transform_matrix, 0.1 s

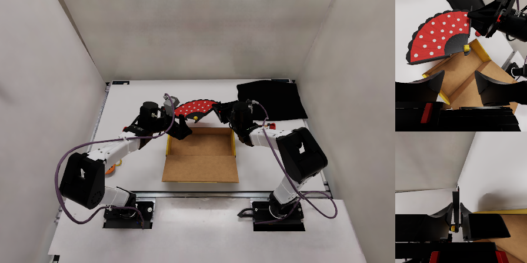R 424 -65 177, 89 35 -29, -21 -23 -95, 15. L 322 86 167, 56 -70 -45, -63 -71 32, 86. Camera -209 2 946, 54 2 -84, 1 -100 -2
right matrix: 0.398 -0.214 0.892 0.424 -0.908 -0.229 0.351 -0.065 0.129 -0.950 -0.285 0.177; gripper: 0.015
left matrix: 0.539 -0.627 0.562 0.322 -0.102 -0.711 -0.695 0.086 0.836 0.318 -0.448 0.167; gripper: 0.086

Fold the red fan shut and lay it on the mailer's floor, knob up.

right gripper: 0.000
left matrix: 0.525 -0.631 0.570 0.350 -0.098 -0.711 -0.696 0.064 0.845 0.310 -0.435 0.172
